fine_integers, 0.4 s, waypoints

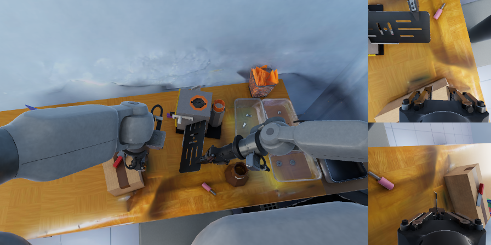R 361 -47 128, 7 71 -70, 20 68 70, 2. L 347 128 224, 0 1 -100, -97 26 0, 30. Camera 103 34 990, 44 -6 -90, -13 -99 0
36130,-4683,12786,-3300,-28695,-12039,246,34669,12779,22402,-19127,24862,52,3006

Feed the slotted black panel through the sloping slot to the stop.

37138,-4927,12857,-3333,-28690,-12057,0,34671,12780,22404,-19137,24870,40,2908
